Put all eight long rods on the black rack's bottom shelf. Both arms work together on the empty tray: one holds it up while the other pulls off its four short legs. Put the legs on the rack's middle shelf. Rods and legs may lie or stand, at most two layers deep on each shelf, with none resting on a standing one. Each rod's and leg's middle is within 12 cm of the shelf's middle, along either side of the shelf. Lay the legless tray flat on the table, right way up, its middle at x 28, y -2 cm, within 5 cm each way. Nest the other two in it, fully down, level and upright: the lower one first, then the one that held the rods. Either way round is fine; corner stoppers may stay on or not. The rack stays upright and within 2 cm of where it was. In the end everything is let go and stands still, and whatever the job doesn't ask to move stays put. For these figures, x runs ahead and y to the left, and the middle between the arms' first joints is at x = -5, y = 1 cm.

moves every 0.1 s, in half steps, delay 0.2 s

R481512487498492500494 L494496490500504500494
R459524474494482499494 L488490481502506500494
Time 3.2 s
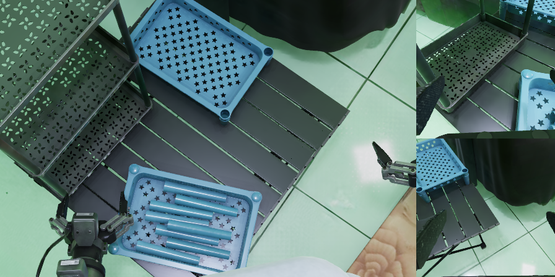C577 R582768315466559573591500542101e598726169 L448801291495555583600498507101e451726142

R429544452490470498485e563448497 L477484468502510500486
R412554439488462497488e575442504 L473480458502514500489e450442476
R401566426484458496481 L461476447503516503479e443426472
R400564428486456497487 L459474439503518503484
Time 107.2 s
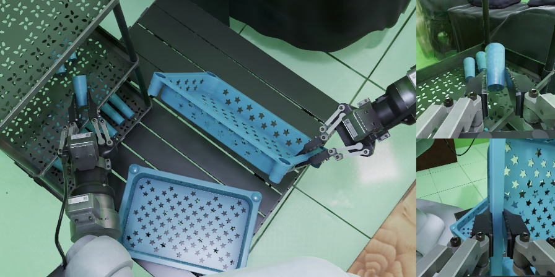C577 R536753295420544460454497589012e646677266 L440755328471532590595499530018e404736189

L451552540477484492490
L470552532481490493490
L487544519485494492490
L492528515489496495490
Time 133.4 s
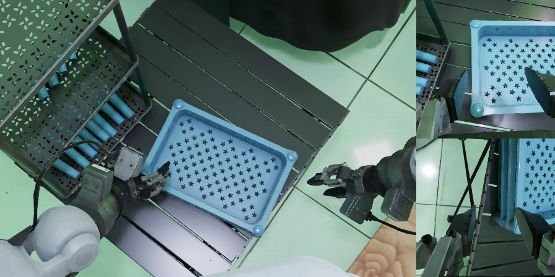C577 R554809295449586505421451537044e647677263 L476796306534576555591489460059e382711209

done
